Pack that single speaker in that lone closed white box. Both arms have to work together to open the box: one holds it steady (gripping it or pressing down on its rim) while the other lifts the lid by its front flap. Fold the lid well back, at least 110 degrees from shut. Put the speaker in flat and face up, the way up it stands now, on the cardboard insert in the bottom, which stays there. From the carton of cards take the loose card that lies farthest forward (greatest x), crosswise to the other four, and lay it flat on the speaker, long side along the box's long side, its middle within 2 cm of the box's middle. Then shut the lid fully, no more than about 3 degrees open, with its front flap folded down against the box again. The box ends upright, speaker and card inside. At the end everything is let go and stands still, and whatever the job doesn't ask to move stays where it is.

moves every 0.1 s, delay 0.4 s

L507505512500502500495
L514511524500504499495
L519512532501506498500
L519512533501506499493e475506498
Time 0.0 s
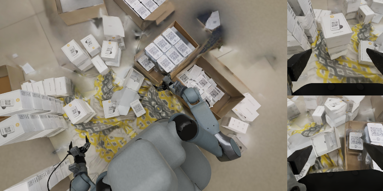C582 R520765317436560548561501580102e612713201 L389762214465559573591504540102e483716100

L519513531501505499494e473505498
L521514531501506499500
L519514531500506499493
L518513531500505499494
L518513531501505499500
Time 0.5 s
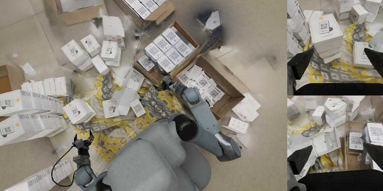C582 R520765317436560548561501580102e612713201 L395767226471559575594503534094e475720100

L517514531501506498494e472514510
L515516531500506498494e468514511
L515517531500505499500
L513518531498503499493
L511520531497501499494
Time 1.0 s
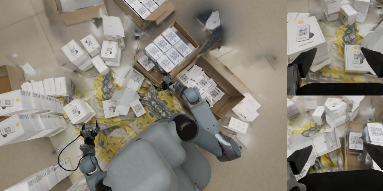C582 R520765317436560548561501580102e612713201 L404774242479559578597502525086e465727104

L509518533497500499500e480523527
L509520532496500498492e480522529
L507521531496500499493
L506522531496499499495
L507523531495500499493e433497526
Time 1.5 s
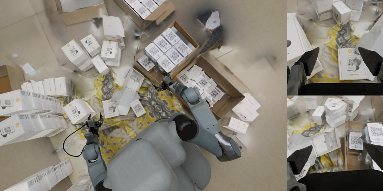C582 R520765317436560548561501580102e612713201 L410784258484562576598500520076e451737115

L506524529494501501494e438497531
L505523529495501500495
L505526526492500499489
L502529521489500499490
L501520515491501500494
